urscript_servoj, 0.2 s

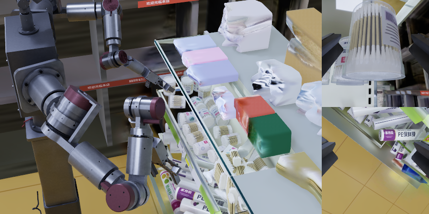R joints 136 -26 -87 -122 83 131 12, 320 -475 133, 31 -2 -95, 61 -77 21, 82. L joints -5 90 37 -87 -58 78 42, 523 190 41, 66 24 -71, -34 94 0, 75. Camera -2 -1525 1283, 22 76 -61, 96 -28 0
servoj([2.3808, -0.4589, -1.5199, -2.1357, 1.4560, 2.2798, 0.2082]) # right
rq_move(2) # right
servoj([-0.0788, 1.5714, 0.6524, -1.5200, -1.0148, 1.3642, 0.7323]) # left
rq_move(23) # left

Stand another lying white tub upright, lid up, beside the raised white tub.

servoj([2.3887, -0.4631, -1.5223, -2.1346, 1.4522, 2.2825, 0.2104]) # right
servoj([-0.1429, 1.5989, 0.5855, -1.6213, -1.0714, 1.4647, 0.6906]) # left
rq_move(19) # left
